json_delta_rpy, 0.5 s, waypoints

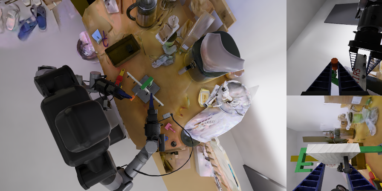R 361 -19 253, 49 87 -2, 1 -3 -100, 46. L 249 12 319, 53 -72 45, 20 -41 -89, 15. Camera 281 -58 1347, 3 5 -100, 90 -44 1

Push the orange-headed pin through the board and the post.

{"right": {"position": {"x": -5.6, "y": 8.5, "z": 8.8}, "rotation": {"roll": 1.4, "pitch": 0.6, "yaw": -0.1}, "grip": 0.00}, "left": {"position": {"x": 2.2, "y": -4.1, "z": 15.4}, "rotation": {"roll": -3.3, "pitch": 0.3, "yaw": 0.1}, "grip": 0.00}}
